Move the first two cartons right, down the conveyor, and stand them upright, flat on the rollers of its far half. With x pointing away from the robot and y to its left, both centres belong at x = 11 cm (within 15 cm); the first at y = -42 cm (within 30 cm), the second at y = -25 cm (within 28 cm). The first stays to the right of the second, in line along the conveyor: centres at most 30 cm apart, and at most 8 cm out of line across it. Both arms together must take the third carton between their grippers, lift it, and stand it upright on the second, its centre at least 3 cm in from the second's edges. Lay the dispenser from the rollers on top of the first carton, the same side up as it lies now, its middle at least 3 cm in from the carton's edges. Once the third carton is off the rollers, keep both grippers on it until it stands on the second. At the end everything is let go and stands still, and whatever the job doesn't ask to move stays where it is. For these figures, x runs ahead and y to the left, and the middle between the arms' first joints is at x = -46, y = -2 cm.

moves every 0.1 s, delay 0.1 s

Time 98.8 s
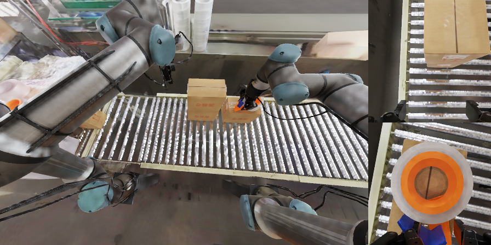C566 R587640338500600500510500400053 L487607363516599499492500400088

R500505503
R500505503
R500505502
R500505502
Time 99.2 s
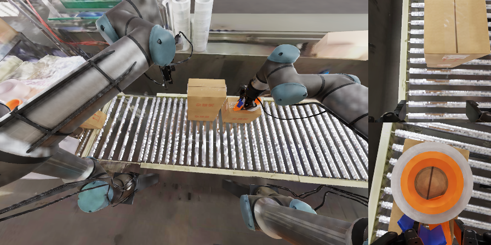C566 R587641339500600500510500400053 L487607363516599499492500400088

R500505501
R500505501
R500505501
R500505501
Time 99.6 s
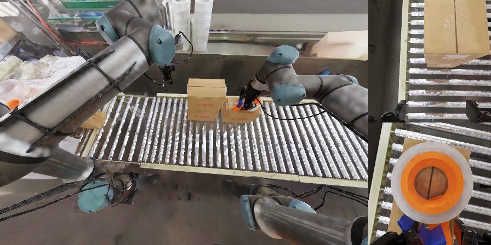C566 R587642339500600500510500400053 L487607363516599499492500400088

R500505501
R500504501
R500503501
R500502501
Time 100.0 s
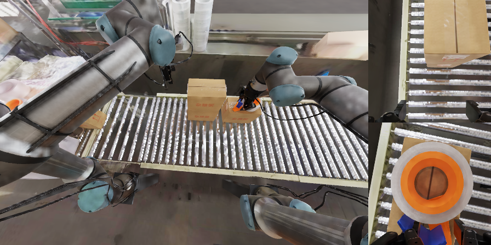C566 R587643339500600500510500400053 L487607363516599499492500400088

R500502501
hold
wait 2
R500500500500500500535
R500500500500500500535
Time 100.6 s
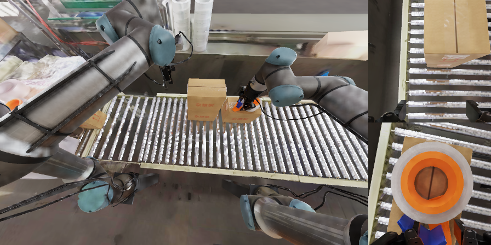C566 R587644339500600500510500400053 L487607363516599499492500400088

R500500500500500500535
R500500500500500500535
R500500500500500500532
R500500500500500500516
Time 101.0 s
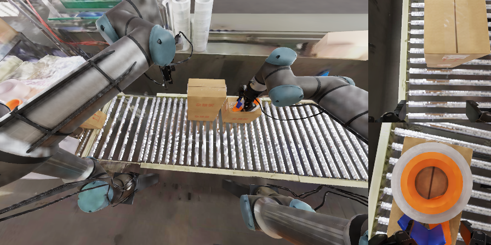C566 R587644339500600500510500400078 L487607363516599499492500400088

hold
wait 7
R500494500
R500488500
R500482500
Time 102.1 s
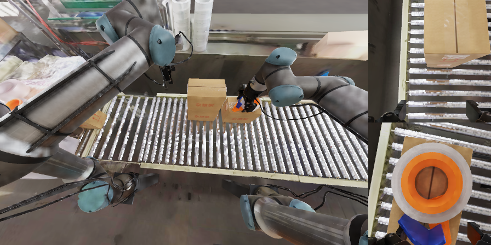C566 R587644339500600500510500400088 L487607363516599499492500400088

R500476500
R500474500
R500473500
R500473500
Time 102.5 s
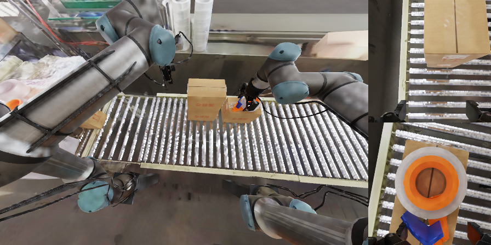C566 R587639339500600500510500400088 L487607363516599499492500400088

R500478501
R500478501
R500478501
R500476500
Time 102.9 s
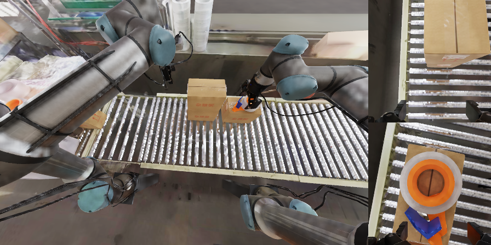C566 R587633339500600500510500400088 L487607363516599499492500400088

R500475500
R500474500
R500473500
R500479500
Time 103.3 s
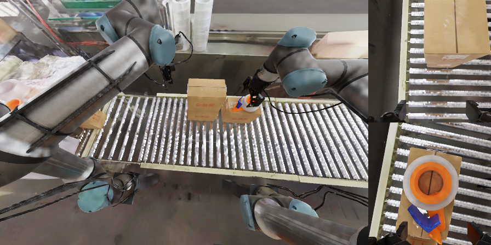C566 R587629339500600500510500400088 L487607363516599499492500400088

R500484500
R500490500
R500494501
R500496501
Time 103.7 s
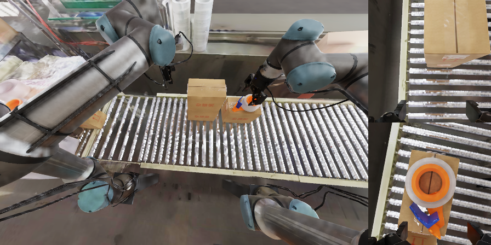C566 R587625339500600500510500400088 L487607363516599499492500400088

R500497501
R500497500
R500498500
hold
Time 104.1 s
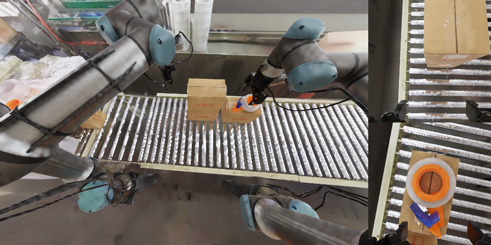C566 R587624339500600500510500400088 L487607363516599499492500400088

hold
hold
hold
hold
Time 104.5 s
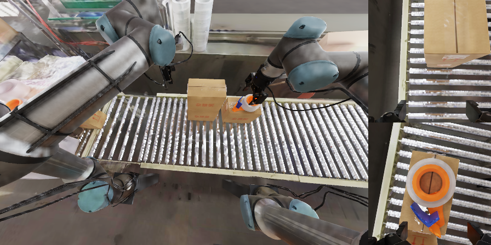C566 R587624339500600500510500400088 L487607363516599499492500400088

hold
hold
hold
hold
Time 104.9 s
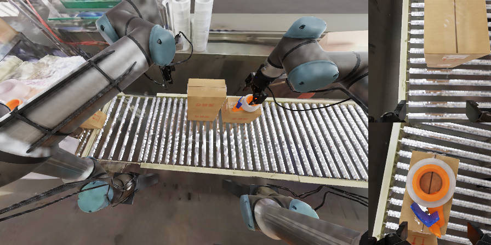C566 R587624339500600500510500400088 L487607363516599499492500400088

hold
hold
hold
hold
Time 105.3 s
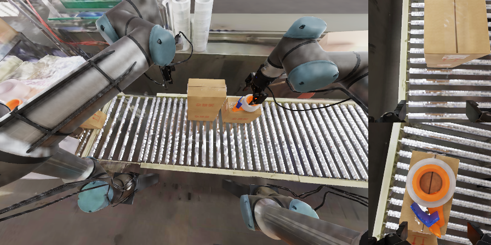C566 R587624339500600500510500400088 L487607363516599499492500400088

done
